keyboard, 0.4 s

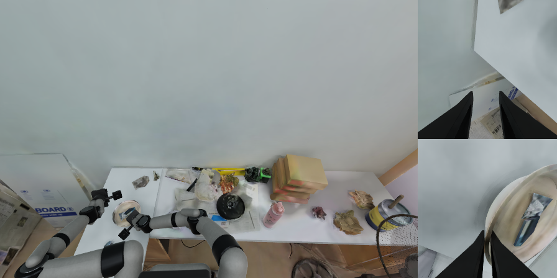R -405 1127 391, -40 88 26, -74 -48 48, 7. L -578 997 500, -23 64 73, 18 77 -62, 32. Camera 1204, 2 72 69, 100 -3 0

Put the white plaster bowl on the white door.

R> a12 f20 w1 x7
